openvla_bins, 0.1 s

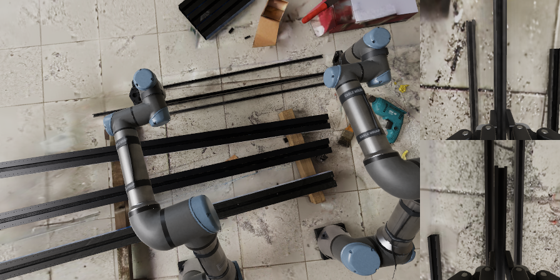R 581 -324 1152, 0 10 100, 19 98 -9, 14. L -219 -175 1134, 1 10 100, -18 -98 10, 14. Camera 1198, 0 -9 -100

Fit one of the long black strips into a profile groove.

126 132 126 128 128 129 1 126 131 126 128 128 128 0
